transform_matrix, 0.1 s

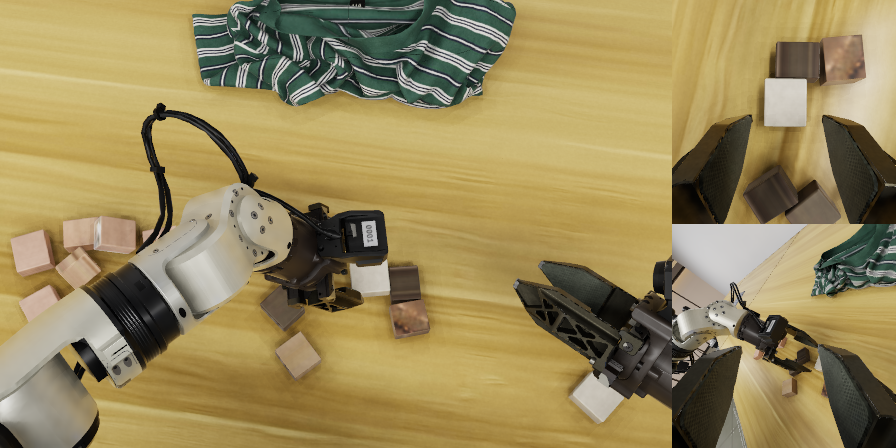R 276 -137 177, 49 85 -17, 55 -45 -70, 47. L 301 0 37, 12 -50 -86, -97 -25 1, 44. Camera 93 -19 774, 32 5 -95, 16 -99 0
right matrix: 0.678 0.546 0.491 0.276 -0.253 -0.454 0.854 -0.137 0.690 -0.704 -0.169 0.177; gripper: 0.047
left matrix: 0.215 -0.969 0.121 0.301 -0.832 -0.246 -0.498 0.000 0.512 0.006 -0.859 0.037; gripper: 0.044

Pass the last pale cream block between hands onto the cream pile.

right matrix: 0.678 0.547 0.491 0.276 -0.254 -0.452 0.855 -0.137 0.690 -0.704 -0.168 0.177
left matrix: 0.207 -0.971 0.123 0.306 -0.838 -0.241 -0.489 -0.006 0.504 -0.002 -0.864 0.021
